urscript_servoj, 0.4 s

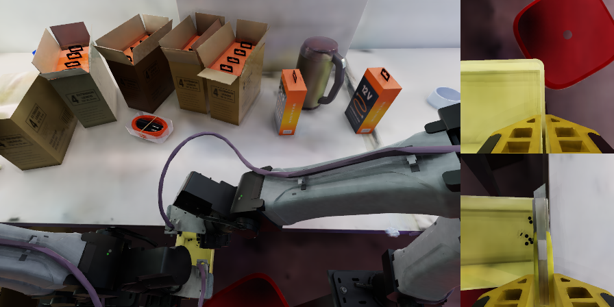R joints 74 102 60 -22 4 -20, 118 74 41, 18 41 -89, 98 2 20, 13. L joints -87 65 12 -13 1 4, 7 109 -23, 0 -41 -91, -100 2 -1, 2. Camera -63 1 546, 62 3 -78, 2 -100 -2
servoj([1.2982, 1.7735, 1.0473, -0.3853, 0.0645, -0.3455]) # right
rq_move(219) # right
servoj([-1.5137, 1.1322, 0.2150, -0.2318, 0.0229, 0.0743]) # left
rq_move(250) # left

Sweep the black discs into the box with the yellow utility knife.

servoj([1.0928, 1.6766, 0.9524, -0.4046, -0.0866, -0.5259]) # right
rq_move(255) # right
servoj([-1.6099, 1.1276, 0.2144, -0.2266, -0.0293, -0.0152]) # left
rq_move(255) # left
